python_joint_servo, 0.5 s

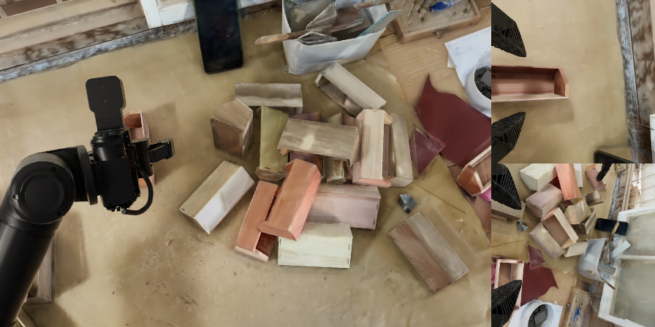R joints 23 -24 -70 -151 5 74 97, 266 -436 200, 73 34 -59, 41 -91 -1, 95. L joints -58 28 -50 -88 116 56 75, 565 86 41, 49 -8 -87, -15 -99 0, 78. Camera 153 17 944, 33 -11 -94, -31 -95 0
right.servo_j([0.403, -0.421, -1.220, -2.640, 0.082, 1.289, 1.693])
right.gripper.move(0.095)
left.servo_j([-1.006, 0.495, -0.865, -1.545, 2.029, 0.971, 1.307])
left.gripper.move(0.078)

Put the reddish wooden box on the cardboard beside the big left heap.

left.servo_j([-1.019, 0.487, -0.904, -1.499, 1.974, 0.952, 1.235])
